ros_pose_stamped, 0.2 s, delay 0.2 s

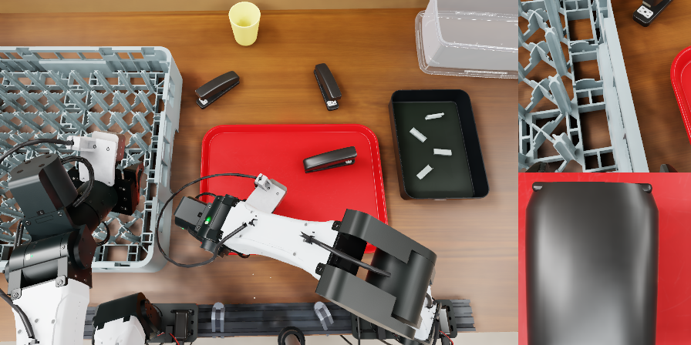R 203 25 30, 31 -28 -91, -57 -82 6, 29. L 272 263 188, 74 -16 -65, -20 -98 2, 46. Camera 64 30 785, 31 0 -95, -2 -100 0
right_pose: {position: {x: 0.2032, y: 0.0251, z: 0.0299}, orientation: {x: 0.935, y: -0.286, z: 0.191, w: 0.090}}
right_gripper: {position: 0.0288}
left_pose: {position: {x: 0.2716, y: 0.2632, z: 0.1881}, orientation: {x: 0.903, y: -0.088, z: 0.417, w: 0.049}}
left_gripper: {position: 0.0459}

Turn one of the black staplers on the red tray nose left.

right_pose: {position: {x: 0.2097, y: 0.0172, z: 0.0745}, orientation: {x: 0.969, y: -0.141, z: 0.201, w: 0.038}}
right_gripper: {position: 0.0000}
left_pose: {position: {x: 0.2648, y: 0.2206, z: 0.1684}, orientation: {x: 0.885, y: -0.182, z: 0.414, w: 0.115}}
left_gripper: {position: 0.0456}
